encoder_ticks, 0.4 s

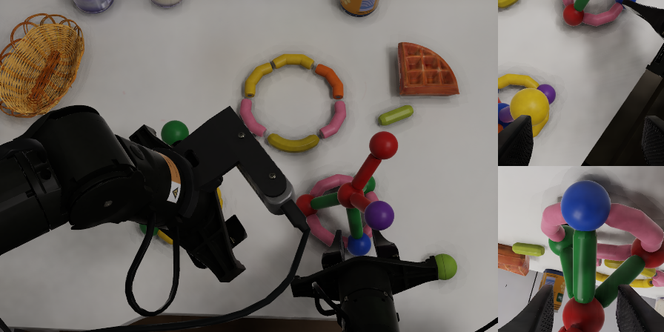R joints 88 104 -26 -74 56 -36, 176 -123 83, 78 -5 -62, -11 97 -21, 36. L joints -57 78 -61 -4 56 1, 167 44 235, 15 -33 -93, -83 -55 6, 64. Camera -2 4 805, 36 1 -93, 2 -100 -1
3052,3227,1756,1204,2685,1638,36,1405,2938,1349,2006,2684,2054,64

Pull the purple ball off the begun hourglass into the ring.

2975,3286,1763,1089,2643,1713,37,1367,3113,1173,2042,2704,1903,64
